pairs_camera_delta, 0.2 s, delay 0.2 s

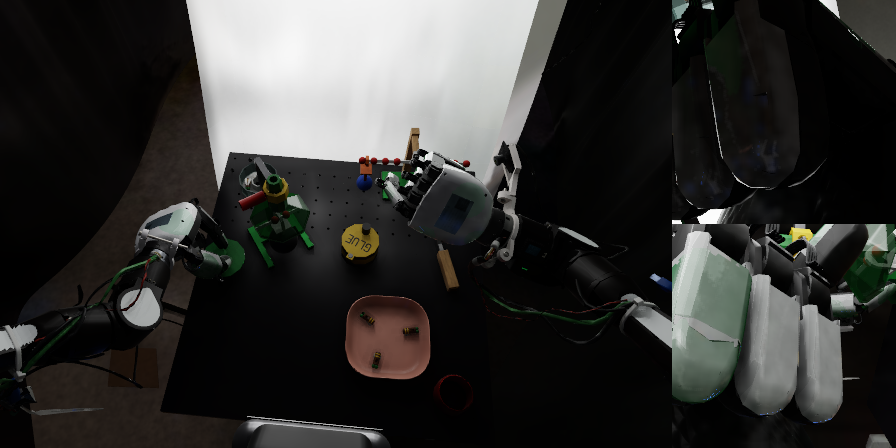R 99 -58 676, -60 -2 80, 75 32 58, 30, tips 38 100 70, 40 45 75, 24 75 5, 40 72 -8, 55 71 -20. L -187 49 775, 73 14 67, -29 -82 49, 15, tips 19 -91 79, 18 -50 80, 14 -73 18, 31 -74 7, 48 -74 -3. Camera 740, 1 -51 -86

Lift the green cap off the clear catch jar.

R: position x=-23 y=-19 z=-20 rotation rx=-1.8 ry=-6.9 rz=+4.7 grip=+6 thumb thumb_x=+0 thumb_y=-1 thumb_z=+0 index index_x=+0 index_y=+1 index_z=+0 | L: position x=+0 y=+13 z=+8 rotation rx=+0.2 ry=+0.0 rz=-0.1 grip=-15 thumb thumb_x=+0 thumb_y=+0 thumb_z=+0
